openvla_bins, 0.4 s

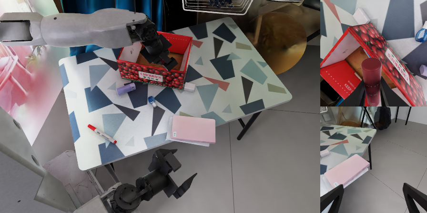R 70 172 704, 75 -30 59, 60 70 -39, 89. L 7 -180 918, 27 31 91, -76 65 1, 20. Camera 869, 0 -52 -86

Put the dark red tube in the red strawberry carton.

128 128 128 128 128 128 252 119 97 168 88 110 91 25
